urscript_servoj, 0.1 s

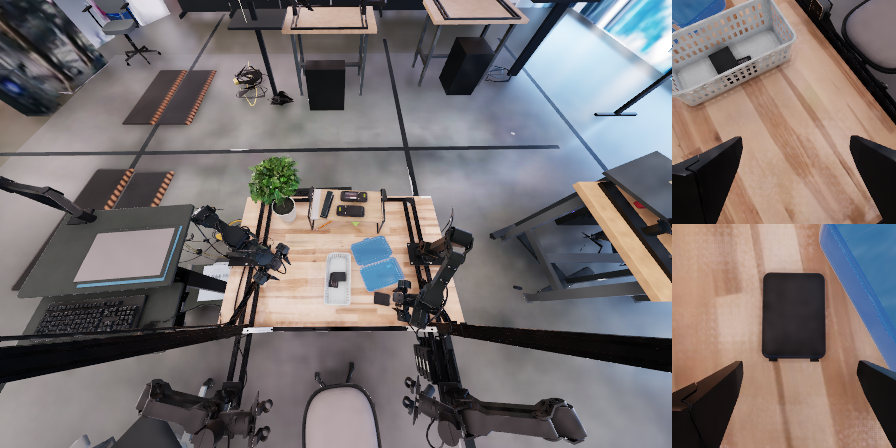R joints 66 99 55 -40 23 74, -243 -270 58, 9 40 -91, 98 -17 2, 72. L joints -32 57 58 -57 -1 -1, -136 245 232, -29 -47 -83, -85 52 0, 72. Camera -311 12 1051, 44 0 -90, -1 -100 -1
servoj([1.1438, 1.7264, 0.9515, -0.6931, 0.4062, 1.2835]) # right
rq_move(24) # right
servoj([-0.5548, 0.9944, 1.0141, -0.9951, -0.0126, -0.0173]) # left
rq_move(25) # left

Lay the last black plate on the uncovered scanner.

servoj([1.1206, 1.7736, 0.9283, -0.6145, 0.4129, 1.2703]) # right
rq_move(22) # right
rq_move(22) # left
